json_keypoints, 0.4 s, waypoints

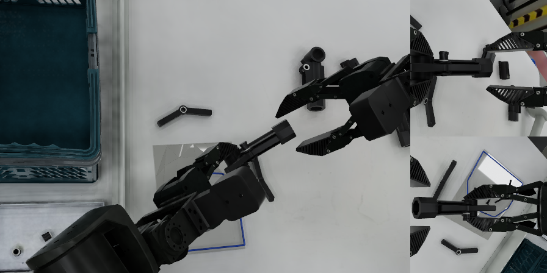R 510 -135 126, -8 44 -89, 82 54 19, 52. L 473 -55 73, 53 -64 -55, -83 -53 -19, 30. Camera 295 193 846, 26 -25 -93, -6 -97 24
{"right": {"points": [520.5, -187.5, 233.4, 480.7, -154.1, 119.3, 540.3, -115.3, 132.9]}, "left": {"points": [409.0, 22.6, 139.3, 452.4, -67.8, 68.8, 493.8, -41.4, 78.2]}}

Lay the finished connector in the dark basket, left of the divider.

{"right": {"points": [502.2, -243.9, 249.3, 474.6, -193.9, 137.7, 542.3, -173.6, 153.5]}, "left": {"points": [418.3, 62.4, 190.6, 476.4, -13.6, 117.5, 492.3, -1.5, 120.3]}}
